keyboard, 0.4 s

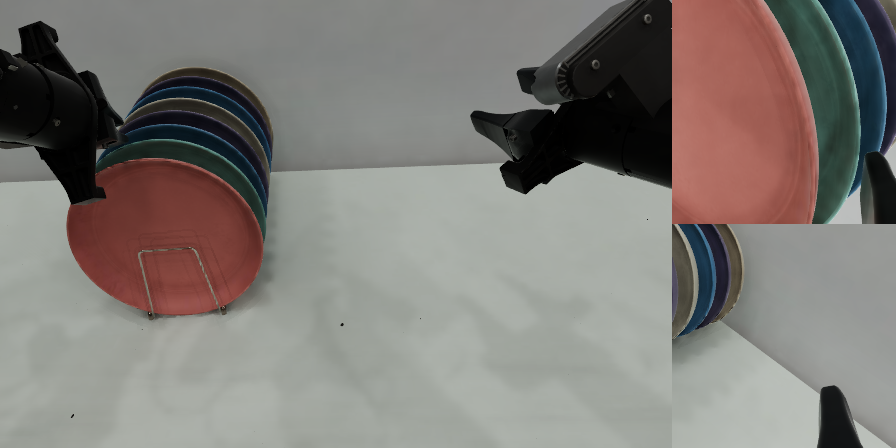R 141 178 399, -47 17 87, 77 -40 50, 50. L -224 200 425, 5 59 81, -26 -78 58, 13. Camera 422, -3 60 80, 100 4 0

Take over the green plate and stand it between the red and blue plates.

L> a1 r18 s12
